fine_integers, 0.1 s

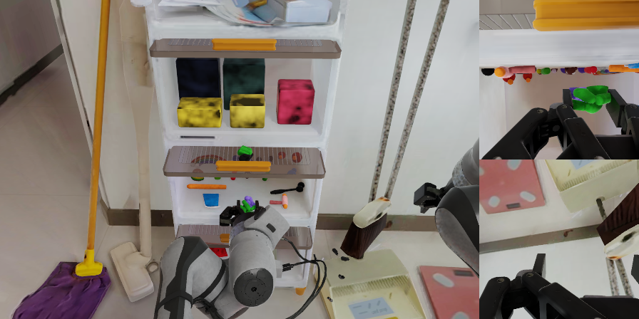R 285 -376 406, 48 -12 -87, 25 97 0, 89. L 423 35 296, 96 4 -29, -3 100 4, 43. Camera -322 33 947, 83 2 -56, 3 -100 0
28497,-37618,40641,3248,26004,-866,8868,42281,3457,29635,-5,18694,565,4254

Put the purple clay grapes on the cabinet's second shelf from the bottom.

28507,-37629,40647,3238,25995,-882,8880,45886,2903,29121,-90,18870,85,229
